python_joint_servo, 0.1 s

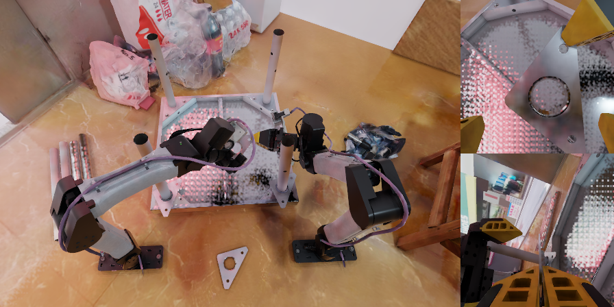R joints 11 89 38 38 -66 56, 321 -96 210, 22 97 -9, 36 -17 -92, 2. L joints -54 89 75 -34 -13 0, 282 -10 224, 57 -40 -72, -70 -70 -16, 94. Camera -145 4 900, 51 -2 -86, -4 -100 0
right.servo_j([0.187, 1.557, 0.670, 0.663, -1.153, 0.969])
right.gripper.move(0.002)
left.servo_j([-0.937, 1.548, 1.317, -0.596, -0.221, 0.003])
left.gripper.move(0.094)

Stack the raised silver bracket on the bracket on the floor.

right.gripper.move(0.000)
left.servo_j([-0.937, 1.551, 1.318, -0.593, -0.222, 0.001])
